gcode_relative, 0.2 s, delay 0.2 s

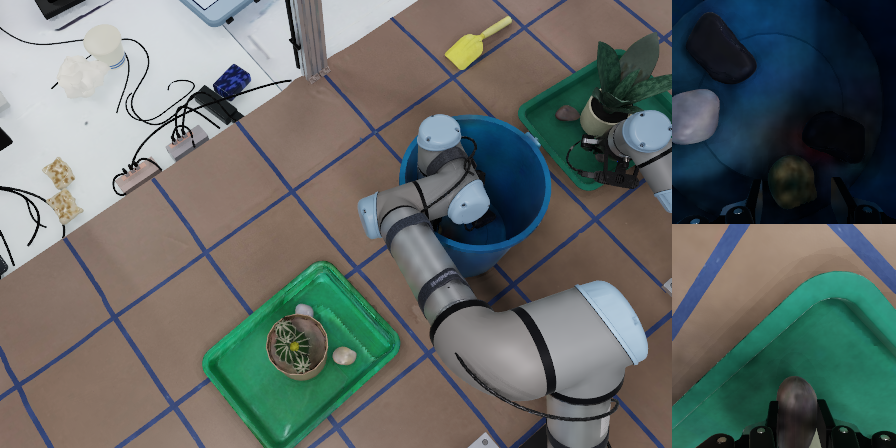R 415 -355 55, 24 -28 -93, 77 64 1, 30. L 516 52 54, -17 5 -98, -62 77 15, 51. Camera 158 520 1454, 32 -20 -93, -61 -79 -4

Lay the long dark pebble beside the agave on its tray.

T1 G91 G1 X0.8 Y-0.9 Z-4.6 A0.0 B0.0 C0.0 S0.0
T2 G91 G1 X-0.4 Y-0.4 Z-5.6
